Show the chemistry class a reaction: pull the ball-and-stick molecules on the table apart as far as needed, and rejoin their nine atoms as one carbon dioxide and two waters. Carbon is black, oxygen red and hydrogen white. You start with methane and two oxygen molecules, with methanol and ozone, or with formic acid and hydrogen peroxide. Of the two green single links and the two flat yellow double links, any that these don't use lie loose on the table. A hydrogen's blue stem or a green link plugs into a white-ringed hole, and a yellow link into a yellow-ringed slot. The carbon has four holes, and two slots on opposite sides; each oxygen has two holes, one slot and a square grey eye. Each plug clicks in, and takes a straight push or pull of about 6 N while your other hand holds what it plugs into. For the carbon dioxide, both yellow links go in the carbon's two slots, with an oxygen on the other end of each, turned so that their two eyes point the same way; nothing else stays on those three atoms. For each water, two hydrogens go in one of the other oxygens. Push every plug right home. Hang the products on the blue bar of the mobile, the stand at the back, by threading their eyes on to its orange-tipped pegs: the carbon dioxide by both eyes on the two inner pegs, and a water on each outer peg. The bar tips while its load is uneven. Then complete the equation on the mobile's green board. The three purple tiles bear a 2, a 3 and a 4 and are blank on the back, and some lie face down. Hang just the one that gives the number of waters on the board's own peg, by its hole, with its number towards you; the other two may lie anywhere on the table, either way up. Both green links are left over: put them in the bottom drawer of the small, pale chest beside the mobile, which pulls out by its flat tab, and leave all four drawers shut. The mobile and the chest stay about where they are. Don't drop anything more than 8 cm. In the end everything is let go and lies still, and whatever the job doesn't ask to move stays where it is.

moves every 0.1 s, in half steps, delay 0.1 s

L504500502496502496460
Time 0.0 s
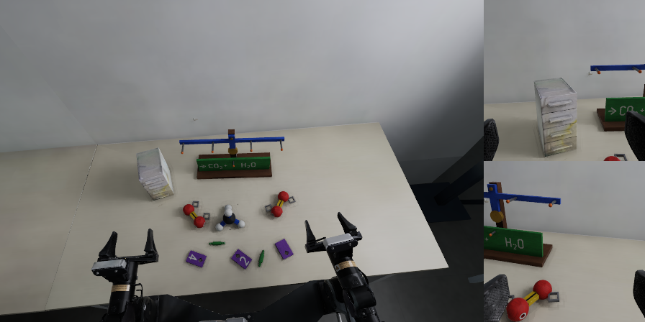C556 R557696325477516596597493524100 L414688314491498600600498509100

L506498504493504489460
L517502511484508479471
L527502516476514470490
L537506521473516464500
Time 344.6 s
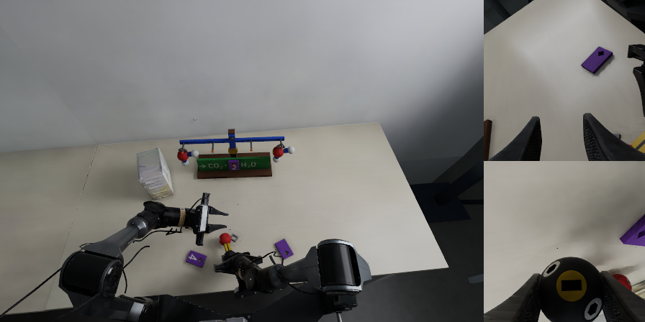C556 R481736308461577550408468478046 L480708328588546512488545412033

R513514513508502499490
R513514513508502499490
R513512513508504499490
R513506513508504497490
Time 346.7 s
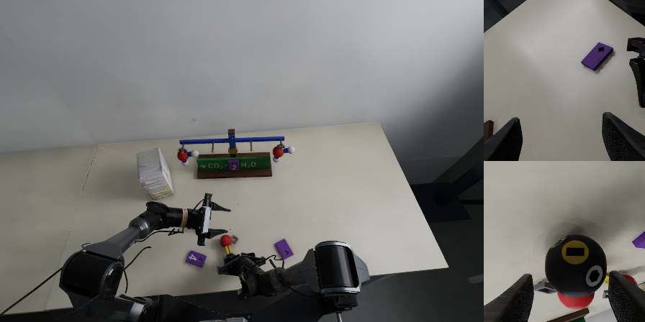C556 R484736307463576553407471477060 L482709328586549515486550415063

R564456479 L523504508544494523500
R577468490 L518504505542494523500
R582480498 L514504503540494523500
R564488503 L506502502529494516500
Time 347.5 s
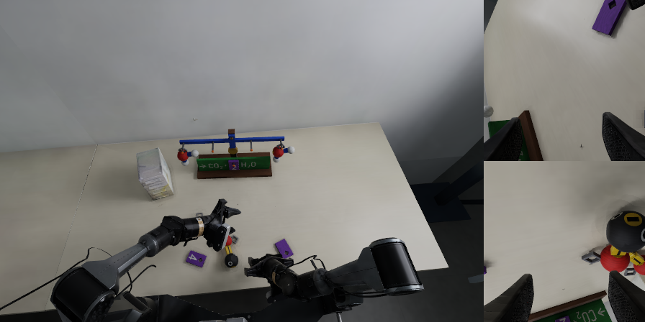C556 R509729305463576554407471477060 L488710330573557538471576442063

R566508505 L500510496532496525500
R558508504 L501524488531498535500
R542506503 L499538484527500540500
R518500499 L490548475519502544500
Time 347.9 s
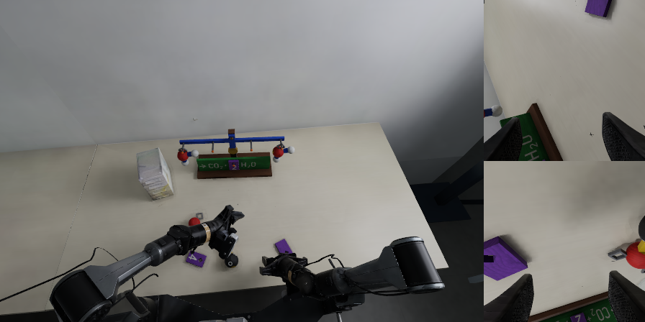C556 R518730305463576554407471477060 L489711329566560546460579453063

R506498498 L484558469515504545500
L477564458508508547500
L472568452504510548500
R498498500 L466568443498514550500
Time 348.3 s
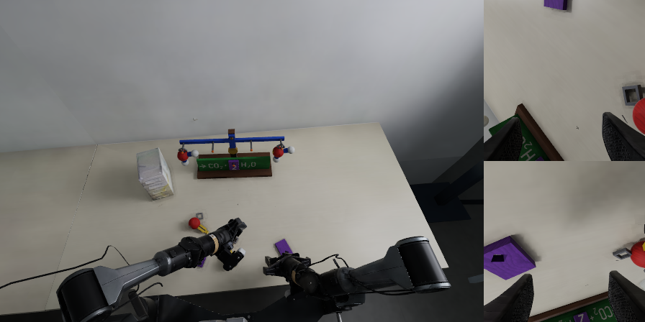C556 R520731305463576554407471477060 L489719323553569549441571462063

L464562441494514548500
L471548454493510536500
L473538460494510530500
L477530464494510526500
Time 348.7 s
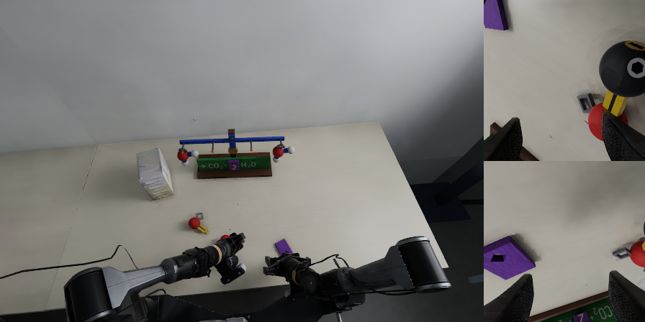C556 R520731305463576554407470477060 L485727315540581544425556466063

L477528464494510524500
L480524468494508520500
L482520475495506516500
L483516481497504514500
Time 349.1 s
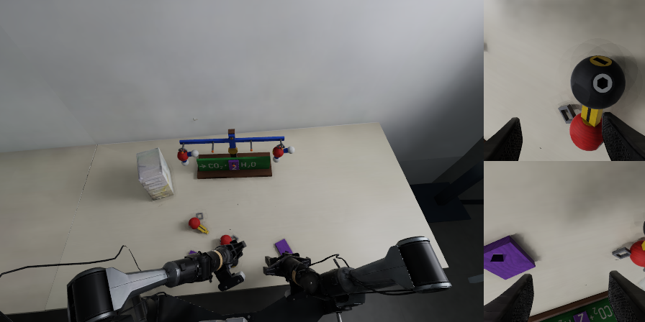C556 R520730305462576554407470477060 L483730310534585539418548468063

L485514483497504512500
L483514483497504514500
L483516481497506514500
L483516481497506514500
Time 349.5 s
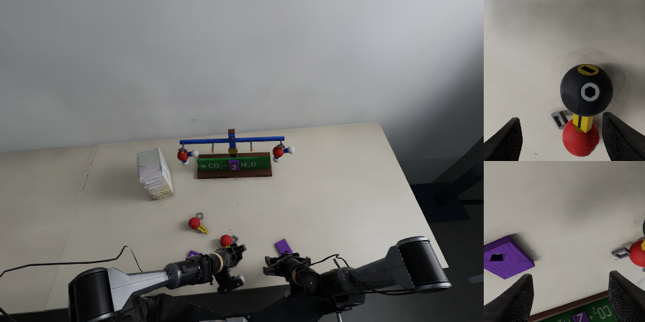C556 R520730305462575554407470477060 L482731308532587537415544469063

L485512483497504512500
L487510489497502510500
L488508493497502508500
L490506495
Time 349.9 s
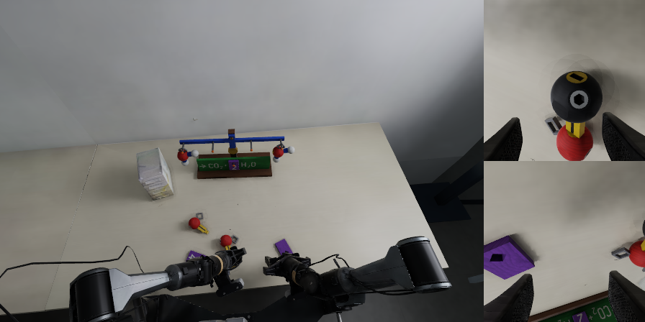C556 R520730305462575554407470477060 L481732306529589536413540471063

L490504495
L490504497
L492502497
L496502498
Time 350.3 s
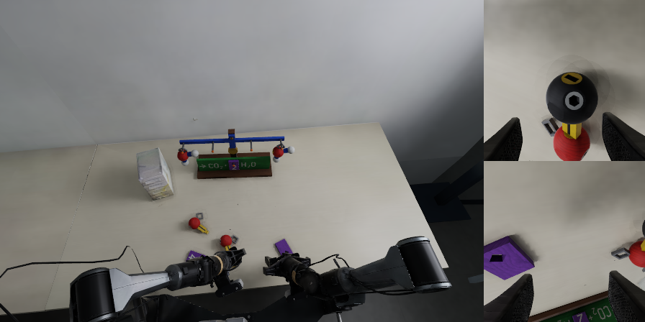C556 R520730305462575554407470477060 L480733306528589535412539471063

hold
hold
hold
L502516500
L504530502
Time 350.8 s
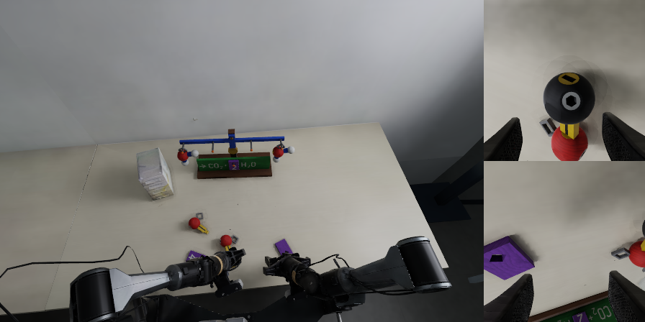C556 R520730305462575554407470477060 L480733306527590535412538471063

L506536502500502500500
L506534500
L506528500
L504522498
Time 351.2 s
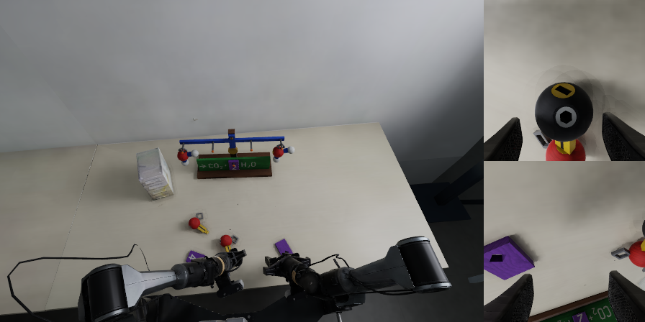C556 R520730305462575554407470477060 L480738306526590535412537471063

L504520500
L506518502
L506518502
L506518504
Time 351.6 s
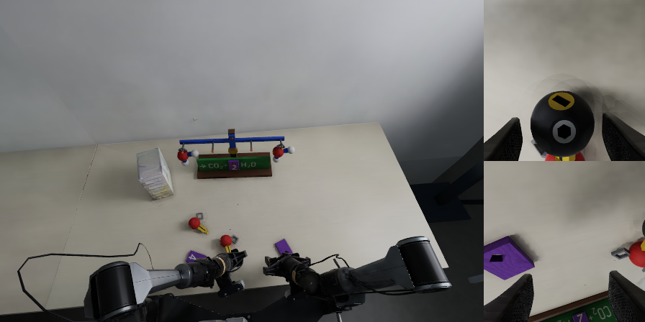C556 R520730305462575554407470477060 L481741306526590535412537471063

L506512502
L504506500
hold
hold
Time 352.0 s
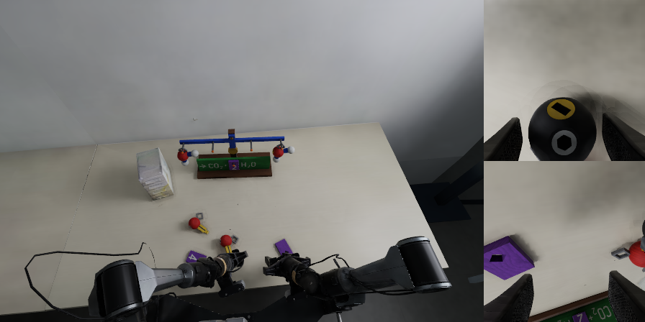C556 R520730305462575554407470477060 L481743307526590535411537472063

L502502500498502498460
L502502500498502498460
L500502500500502500460
L500502498500500500460
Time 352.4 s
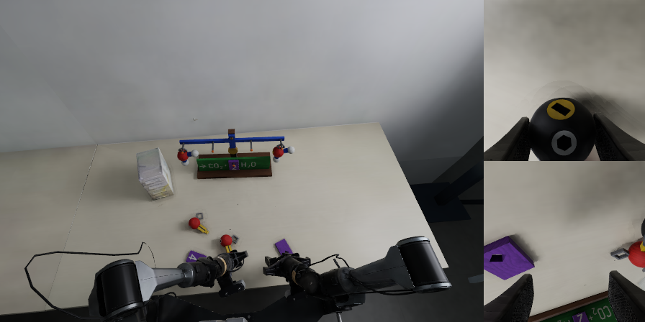C556 R520730305462575554407470477060 L482743307527590535411537472049

L500502498500500500460
hold
hold
hold
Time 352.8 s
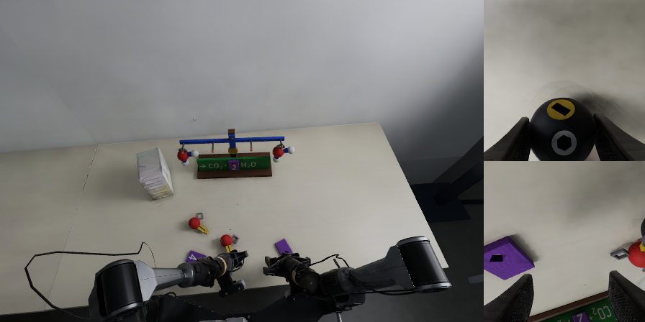C556 R520730305462575554407470477060 L482743307527590535412538472049

hold
L498488502
L500476502
R494494504498504502474 L496460502
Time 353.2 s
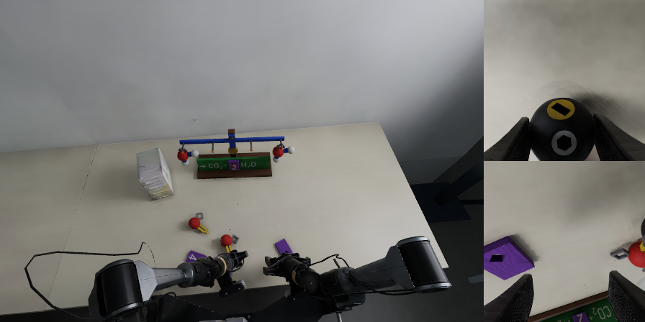C556 R520730305462575554407470477060 L482743307527590534411537472049

R489488509498510506474 L494446504502500502490
R479472518495520512487 L486454505506502504490
R466456525492530519500 L478468504506504506490
R461446533492538523500 L474480502505504508490
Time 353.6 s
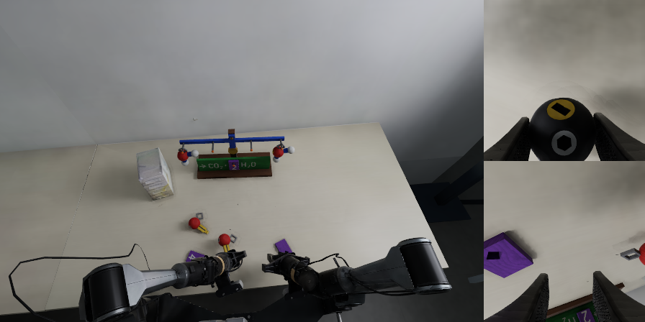C556 R518729307463575554407466484035 L480738306525591534410535474049

R465442539492540523500 L470486500505508510490
R471442544490542523500 L468490498507508511490
R474444546490544521500 L470490498507510511490
R476446546488544521500 L476488498507510511490
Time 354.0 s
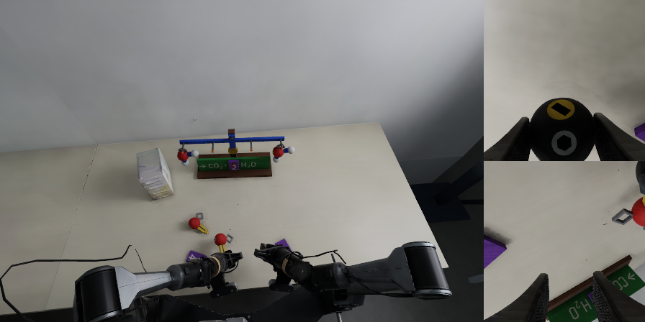C556 R513720313465573558412453506035 L475737306522591535407531478049

R478448546488544519500 L480484496507512511490
R480452547487542517500 L487482493509514509490
R482456547487542517500 L491482491509516509490
R484462547485542515500 L497480490510518507490
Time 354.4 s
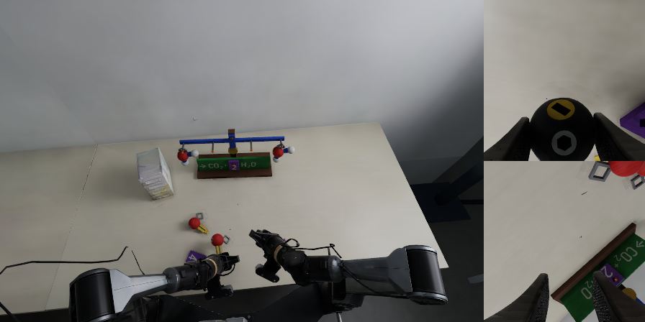C556 R509712320470573561422444529035 L473736305519591536405526484049

R484466547483542515500 L503478490510518505490
R484472547481542515500 L511476487510520505490
R485476545481542515500 L515474485510520503490
R485484543479542512500 L523472484510522501490
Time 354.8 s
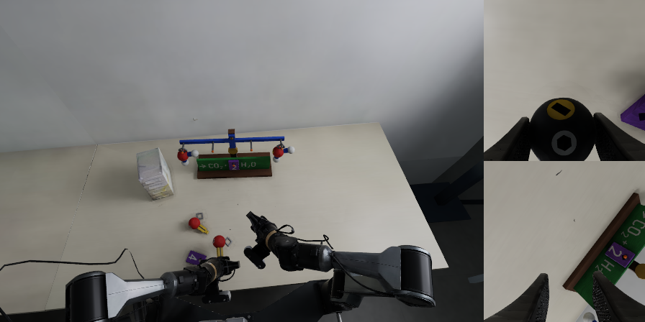C556 R507707328477576561437441551035 L473734302520590538403524494049

R485488541479542512500 L529468484510522499490
R483494537477542514500 L537466483510522497490
R481500533475542514500 L542464481508520495490
R478504528473542514500 L544464479507518492490
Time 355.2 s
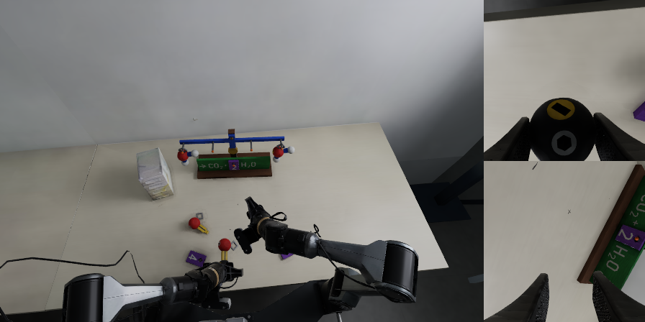C556 R505705335486582555457445572035 L478732298525589538403524507049

R476508524473540514500 L546464479507516492490
R471510518473540516500 L544468481505514492490
R467512514471538518500 L541470483505510492490
R459512507471538518500 L537478489503506492490
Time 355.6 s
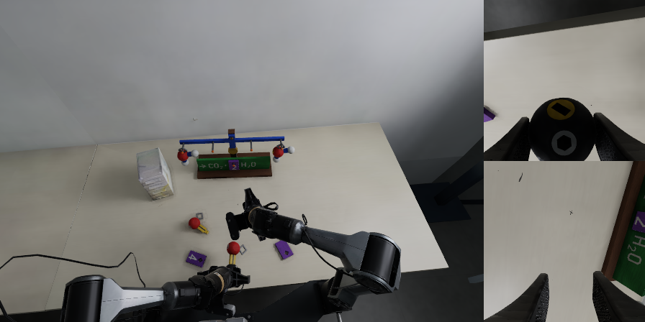C556 R502707338491588547476452585035 L484729295530588537405527514049

R456514503469538518500 L533482492500502494490
R448516498469538518500 L526490502498496494490
R442516496469536518500 L521494508496492494490
R431520491469536518500 L515500515492486493490
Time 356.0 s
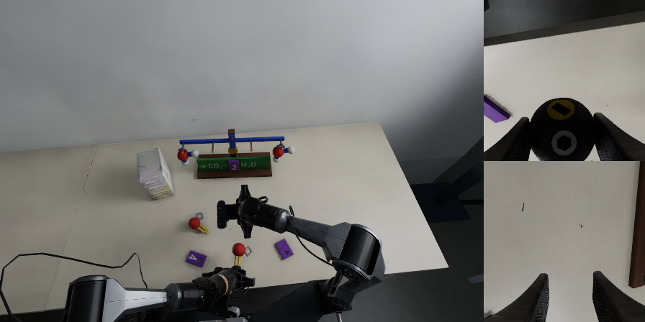C556 R493710338491594533501467594035 L488729294532587537405528515049

R425522490467536517500 L512502521491482491490
R419530490467534515500 L508504527489476489490
R417534488467532514500 L504506528489474489490
R437526489475524510500 L504502524491480491490
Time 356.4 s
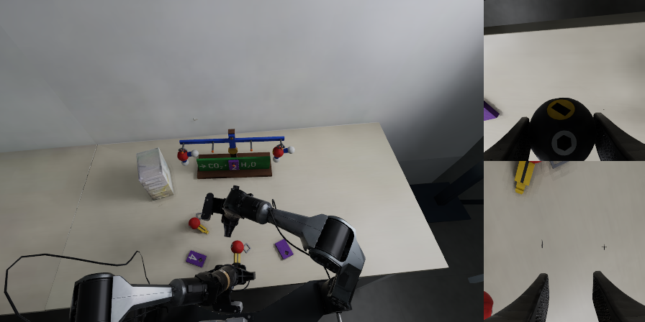C556 R483715337489597520519482596035 L487731297530588536405531505049

R439530489477522508500 L500502524493480491490
R433536489477522506500 L496502526491478491490
R433536491477522506500 L496502526491478491490
R437540487477520506500 L492504525493478491490
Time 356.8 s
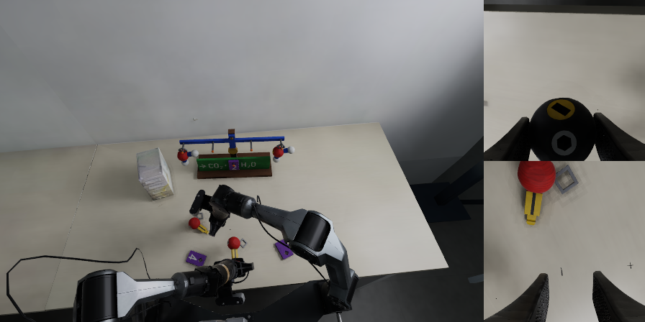C556 R473721337487599511533494594035 L486733301529589536406534493049

R443538486480518504500 L492506521492480493490
R449534486482514505500 L492504519494482494490
R455528487484512505500 L493502517494484494490
R463522487488510503500 L495500514494486494490
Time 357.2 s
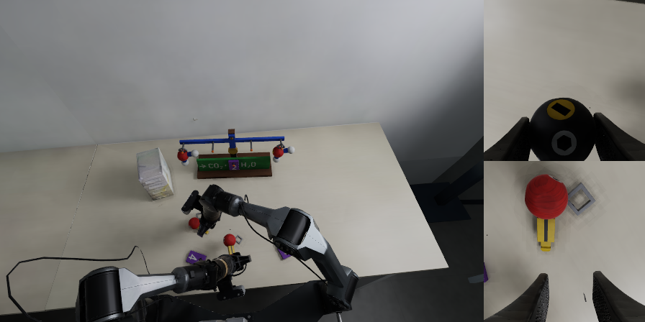C556 R465729336487599503543504590035 L484734304528589535408535483049

R473512490492506503500 L499498510496490496490
R477508488492504503500 L499498508496492496490
R479508488492504503500 L500498506498494496490
R477508488492504503500 L502496506498494496490
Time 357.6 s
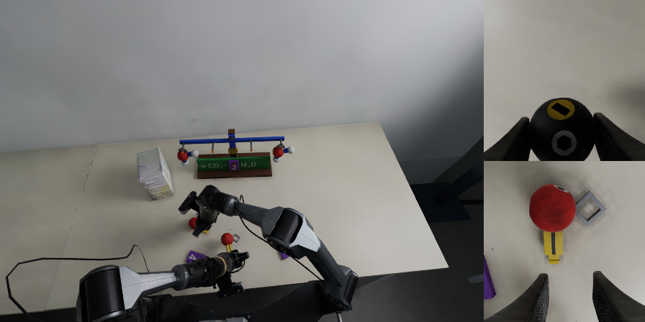C556 R462732336486599499547507588035 L482735306527590535409536477049

R479510490492504501500 L500498506498492496490
R479508490494504502500 L499496508498492496490
R479508488494504502500 L499496510498492496490
R483504489494502502500 L501496508498496496490
